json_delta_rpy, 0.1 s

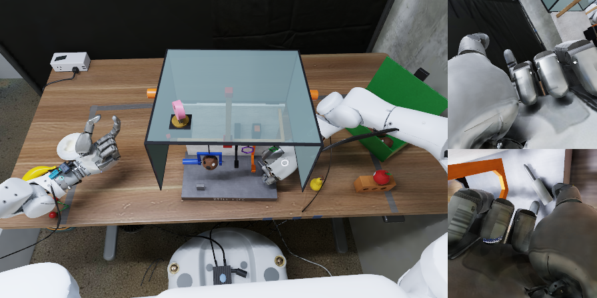R 425 -145 46, 43 27 -86, 51 -86 -2, 29, tips -62 -145 230, -60 -184 230, -28 -145 132, -7 -147 129, 13 -153 122. L 525 322 240, 30 -47 83, 24 -81 -54, 30, tips -67 148 218, -68 188 219, -33 152 123, -12 153 120, 8 160 113. Camera 33 31 868, 51 -3 -86, -7 -100 0

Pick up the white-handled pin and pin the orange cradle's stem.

{"right": {"position": {"x": 1.6, "y": 0.9, "z": -2.7}, "rotation": {"roll": 0.0, "pitch": -0.1, "yaw": 0.0}}, "left": {"grip": 0.33}}
